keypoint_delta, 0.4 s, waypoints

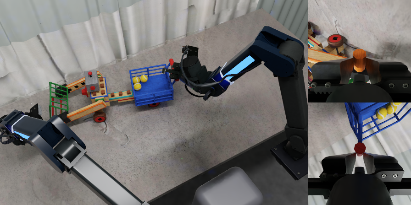R 74 857 789, -38 45 81, -88 -43 -17, 17. L -343 962 584, 43 70 57, -77 61 -17, 22. Camera 1037, 0 81 59, 100 1 0

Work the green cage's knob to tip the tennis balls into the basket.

R501501501486493496516508502 L509526503521481506486506499
